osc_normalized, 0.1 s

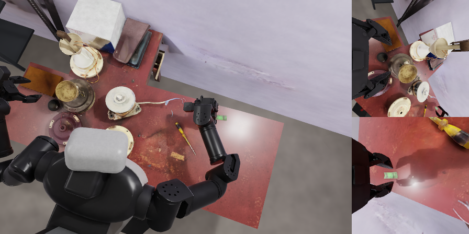R 474 -344 23, 8 -33 -94, 97 23 0, 48. L 269 546 229, 48 -28 -83, -50 -87 1, 92. Camera 135 -220 1307, 20 7 -98, 33 -95 0

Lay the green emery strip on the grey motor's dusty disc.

[0.000, -0.007, -0.009, 0.001, 0.001, 0.007, -0.03, 0.000, 0.000, 0.000, 0.000, 0.000, 0.000, -1.00]
